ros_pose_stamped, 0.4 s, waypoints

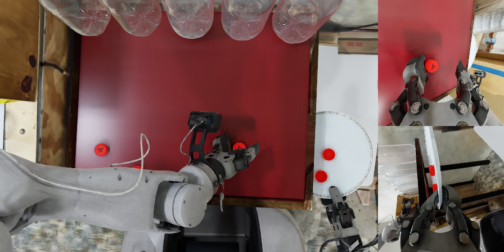R 178 -283 -57, 94 23 -26, -25 -5 -97, 6. L 282 -59 39, 41 -55 -73, -3 -81 59, 61. Camera 308 2 1018, 2 6 -100, 1 -100 -6
right_pose: {position: {x: 0.1782, y: -0.2830, z: -0.0570}, orientation: {x: -0.621, y: 0.492, z: -0.376, w: 0.480}}
right_gripper: {position: 0.0059}
left_pose: {position: {x: 0.2822, y: -0.0593, z: 0.0386}, orientation: {x: 0.929, y: 0.051, z: 0.204, w: 0.305}}
left_gripper: {position: 0.0607}

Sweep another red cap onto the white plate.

right_pose: {position: {x: 0.1782, y: -0.2832, z: -0.0570}, orientation: {x: -0.622, y: 0.492, z: -0.376, w: 0.480}}
right_gripper: {position: 0.0000}
left_pose: {position: {x: 0.2915, y: -0.1175, z: 0.0395}, orientation: {x: 0.927, y: 0.051, z: 0.203, w: 0.311}}
left_gripper: {position: 0.0604}
